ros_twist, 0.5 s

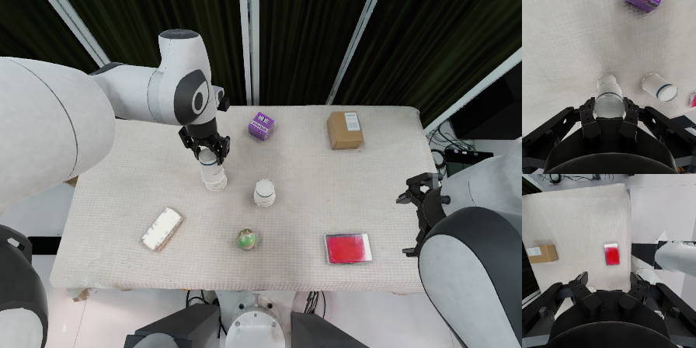R 338 -253 311, 3 -1 -100, -100 -1 -3, 85. L 528 175 134, -27 -4 -96, -21 -97 10, 56. Camera 229 15 759, 39 2 -92, 8 -100 2

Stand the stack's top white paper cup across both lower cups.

right_twist: {linear: {x: 0.000, y: 0.000, z: 0.000}, angular: {x: 0.00, y: 0.00, z: 0.00}}
right_gripper: {position: 0.085}
left_twist: {linear: {x: -0.009, y: -0.002, z: 0.022}, angular: {x: 0.03, y: -0.17, z: 0.00}}
left_gripper: {position: 0.056}
